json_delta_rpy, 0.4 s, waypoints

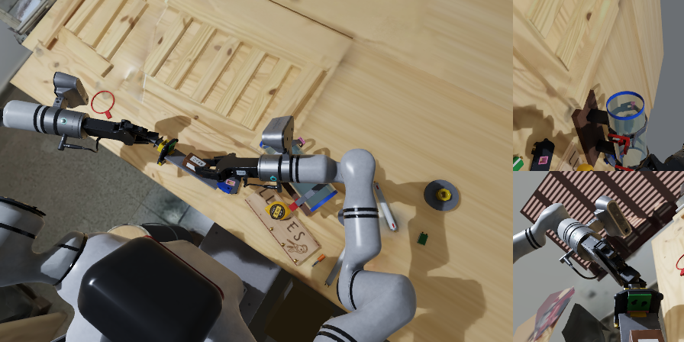R 243 120 199, -45 87 -23, 69 17 -71, 30. L 233 257 219, 42 -82 -39, 29 -29 91, 14. Camera 228 -95 763, 11 19 -97, 54 -84 -10

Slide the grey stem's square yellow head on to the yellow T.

{"right": {"position": {"x": 0.1, "y": 0.0, "z": -0.3}, "grip": 0.00}, "left": {"position": {"x": -2.8, "y": 0.5, "z": -3.6}, "rotation": {"roll": -0.7, "pitch": -0.3, "yaw": 0.7}, "grip": 0.00}}
